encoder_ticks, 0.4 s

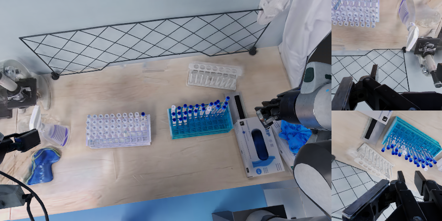R joints 14 -56 -10 -158 -2 125 -22, 356 -263 361, 35 16 -92, -50 87 -4, 23. L joints 5 -62 7 -158 1 127 9, 354 369 406, 50 0 -87, -2 100 -1, 88. Camera 171 30 979, 33 -4 -94, -14 -99 0
2209,1408,1934,246,2024,3469,1793,23,2107,1343,2127,247,2056,3488,2147,88

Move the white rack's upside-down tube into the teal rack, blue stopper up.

2413,1591,1881,329,2070,3485,1564,23,2107,1343,2127,247,2056,3488,2147,88
